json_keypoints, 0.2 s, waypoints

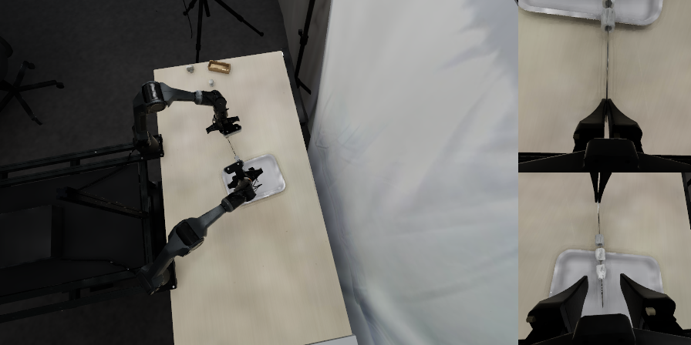R 424 66 82, 1 55 -84, 96 24 16, 54. L 368 289 46, 5 -31 -95, -97 -25 2, 2. Camera 432 -265 1200, 5 28 -96, 98 -18 0
{"right": {"points": [423.7, 0.5, 182.4, 389.3, 57.8, 76.1, 459.7, 75.1, 88.1]}, "left": {"points": [361.6, 326.4, 160.3, 357.6, 286.7, 46.6, 378.7, 292.0, 46.1]}}

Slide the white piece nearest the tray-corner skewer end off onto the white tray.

{"right": {"points": [423.0, 0.4, 183.4, 388.6, 57.9, 77.4, 458.2, 75.2, 89.1]}, "left": {"points": [361.7, 327.2, 161.4, 358.3, 288.1, 47.6, 377.7, 292.9, 47.1]}}
